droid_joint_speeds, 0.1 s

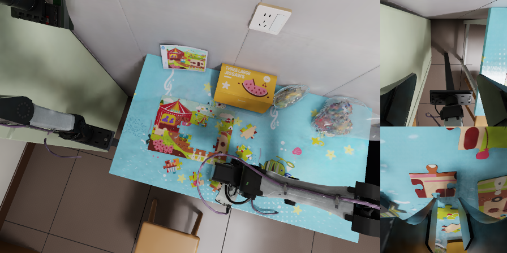R joints 92 79 39 -49 0 -75, 30 -210 19, 0 1 -100, 23 97 1, 29. L joints 11 86 110 -86 6 9, 281 442 303, 48 -2 -88, 1 -100 2, 87. Camera -10 -35 832, 18 5 -98, 26 -97 0

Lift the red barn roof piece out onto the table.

[-0.17, 0.00, 0.43, -0.28, -0.02, -0.31, 0.59, 0.00, 0.00, 0.00, 0.00, 0.00, 0.00, 0.00]
